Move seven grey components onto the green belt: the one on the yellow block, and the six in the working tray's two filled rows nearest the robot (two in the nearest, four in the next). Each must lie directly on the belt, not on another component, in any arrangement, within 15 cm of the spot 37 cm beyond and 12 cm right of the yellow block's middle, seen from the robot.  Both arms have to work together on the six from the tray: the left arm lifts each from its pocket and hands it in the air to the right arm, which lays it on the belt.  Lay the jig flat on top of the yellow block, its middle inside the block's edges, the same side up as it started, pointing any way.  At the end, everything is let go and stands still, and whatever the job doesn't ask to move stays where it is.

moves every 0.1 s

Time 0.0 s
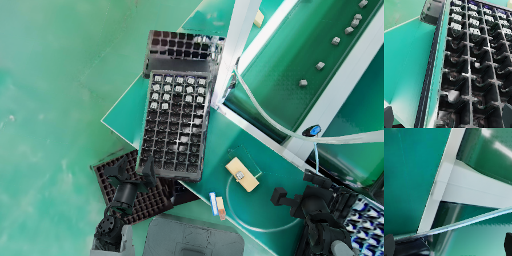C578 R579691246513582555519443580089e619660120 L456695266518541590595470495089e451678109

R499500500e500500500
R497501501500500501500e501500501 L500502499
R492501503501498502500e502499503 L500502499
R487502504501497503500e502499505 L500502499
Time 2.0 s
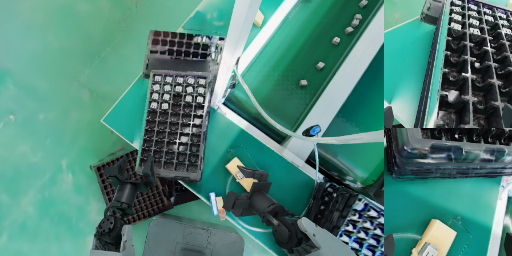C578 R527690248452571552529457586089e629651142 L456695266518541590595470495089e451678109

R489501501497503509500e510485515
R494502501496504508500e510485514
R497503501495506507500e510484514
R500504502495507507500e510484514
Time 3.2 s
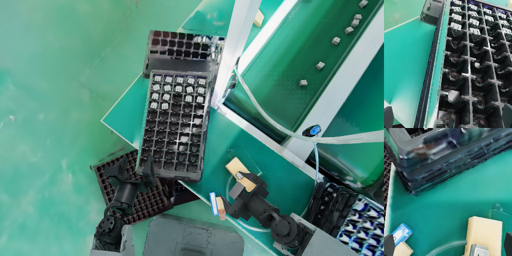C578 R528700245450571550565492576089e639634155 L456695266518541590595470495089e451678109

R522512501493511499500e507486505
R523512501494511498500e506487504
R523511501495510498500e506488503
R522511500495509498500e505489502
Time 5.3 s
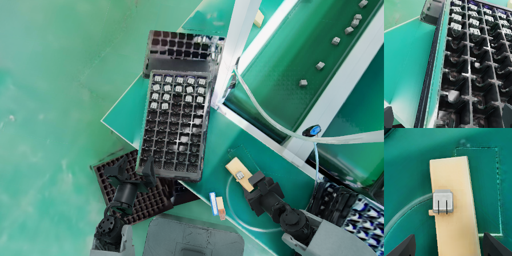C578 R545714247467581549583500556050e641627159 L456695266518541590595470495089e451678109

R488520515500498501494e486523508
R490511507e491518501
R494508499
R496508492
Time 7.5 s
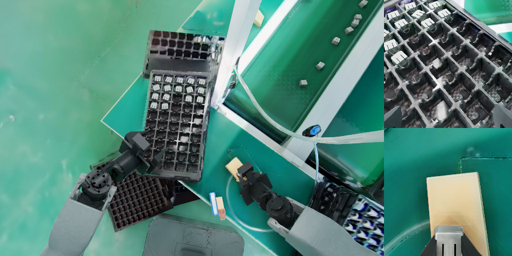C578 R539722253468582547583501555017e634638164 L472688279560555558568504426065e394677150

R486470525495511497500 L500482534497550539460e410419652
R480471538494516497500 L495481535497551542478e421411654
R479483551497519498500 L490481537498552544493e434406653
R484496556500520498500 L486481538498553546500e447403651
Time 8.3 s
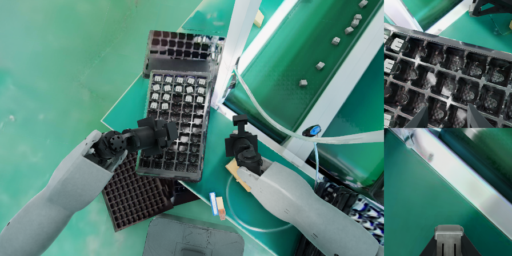C578 R537720291501581558600494507017e612651185 L485684284564572527519519404032e380662188

R512510534508510498500 L464482543503555552500e493410625
R515510533509510498500 L461482545505558554500e501412621
R519512543514512499500 L459481548507560556500e508412619
R530517551517515497500 L457481550509563557500e514414614
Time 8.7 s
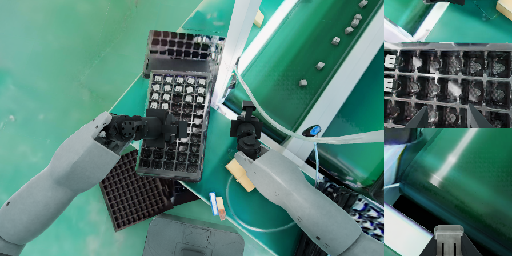C578 R547724309515570570599492487017e603655189 L487683287558580515493523403032e380655202

R530516547517514497500 L456481552511566558500e518415610
R530511545517513498500 L455482553514568558500e522417604
R533507545518513498500 L453482556516571559500e524419598
R536502544518513497500 L452483557519573558500e525421591
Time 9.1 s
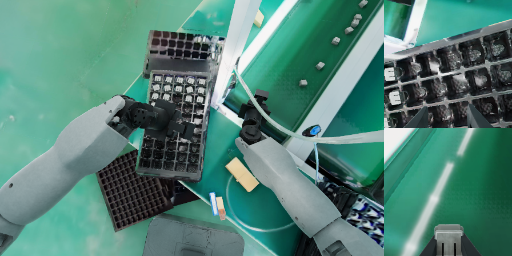C578 R561728327532549581594495467017e591659195 L489683289547588506463525411032e382648215

R536500543517512497500 L452484559521575556500e525424584
R531498537514510498500 L451486560524576554500e523428575
R527494534513509498500 L452488561525577552500e521433566
R519495528509506498500 L453492560527577548500e517439556
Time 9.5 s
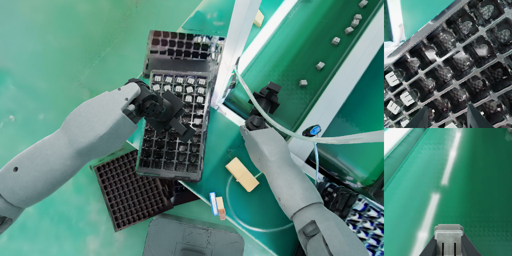C578 R575730340545532583588500453017e577660202 L486683294530595503430524433032e385639225

R510501521504503499500 L456496559527576543500e514447546
R502501511 L460503554524568537500e510458535
R499498505 L466510547520558529500e507470524
R499497502 L476514534513540520500e506483515
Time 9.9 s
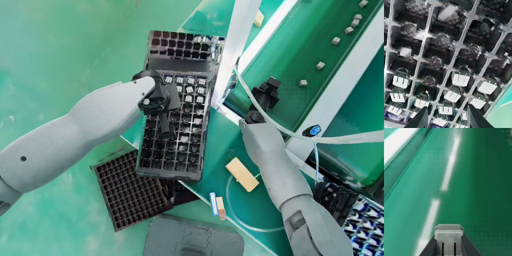C578 R575731344545530584588500453017e568659206 L477687306505599514401506487032e387630233

R502498501 L487516520507522511500e505494507
R503498501 L497512506502505503500
R502498501 L503510499
R503498501 L504506499
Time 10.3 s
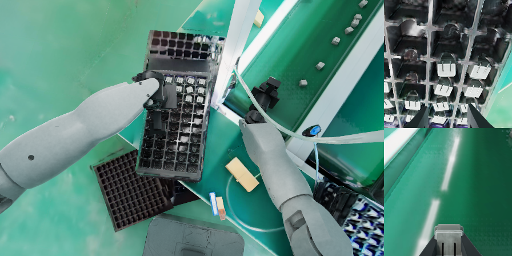C578 R575731344545530584588500453017e568658206 L474691309500598518400500499032e387629235

R502498501 L503503499
R501499501 L501502499
L500502499
L501502499
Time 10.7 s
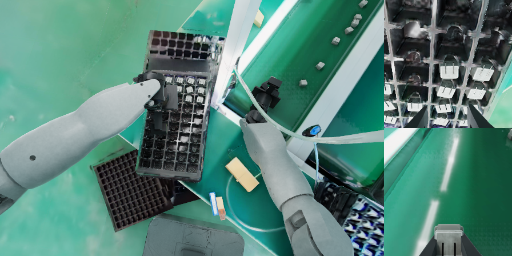C578 R576730344545530584588500452017e569658207 L474691309500598518400500499032e388629235

hold
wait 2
R500506500498500501500 L499508501500499500500
R500511500495500503500 L498515501500498500500
R499513499494500504500 L498518500499498501491
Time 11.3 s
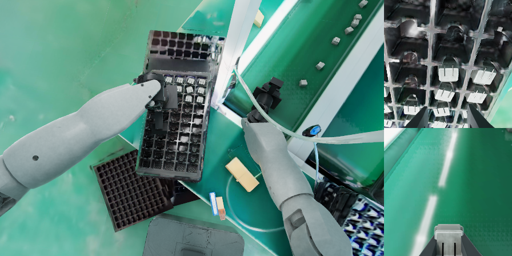C578 R577733343546535582587500451017e567658207 L474695310500598518400500497030e388630234

R497511501495500503500 L499517498499499501491
R496509501496500502500 L501511499
R496507501496500502500 L501507500
R497503501498499501514 L500504500
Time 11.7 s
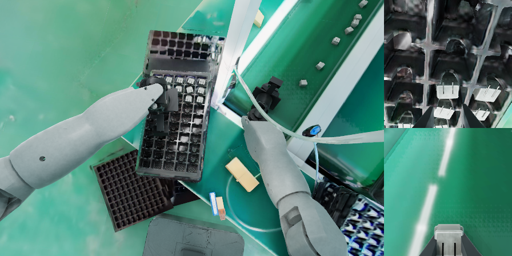C578 R577737344544540580587500451019e565658208 L474699310499598518400500497023e389632234

R498500501500499500513
R499499500500500500509
hold
hold
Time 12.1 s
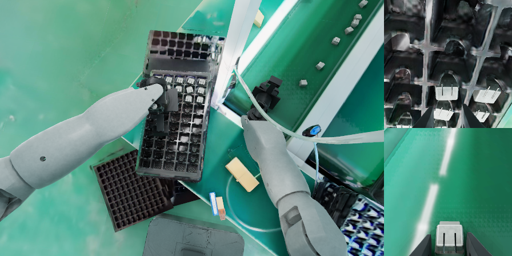C578 R576736344544541580588501452029e565658208 L474699309499598518400500497023e389632234

hold
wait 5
L500505500
L500510500
L500515499
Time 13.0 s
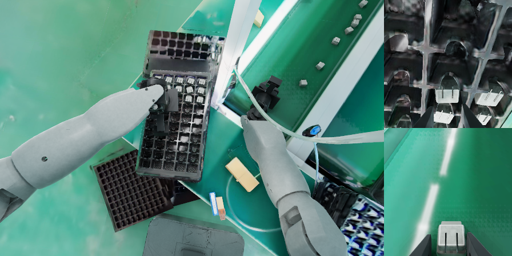C578 R576736344544541580588501452029e565658208 L474701310499598518400500497023e390632234

L500517498
L500513499
L500509500
L500505499500500499495
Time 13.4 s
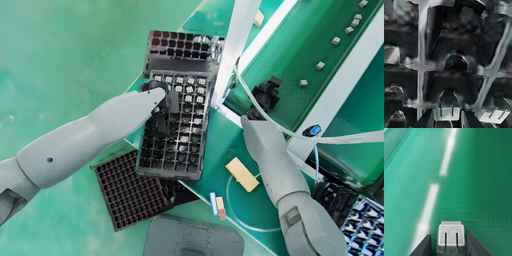C578 R576736344544541580588501452029e565658208 L474705310499598519400500497022e390634233

L501504498499500499495
L499504498
L499504498
L499504498
L499503498
L499503498500499500494
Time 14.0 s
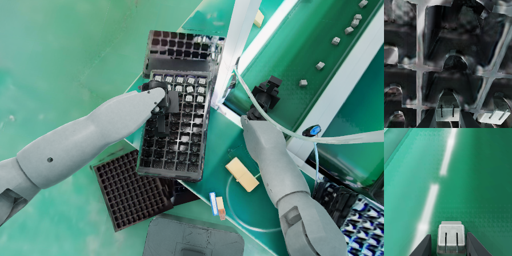C578 R576736344544541580588501452029e565658208 L474705310500598519400500497018e390634233

L500503498500499500494
L500503498500500500491
L500502498500500501494
L499502499500500501494
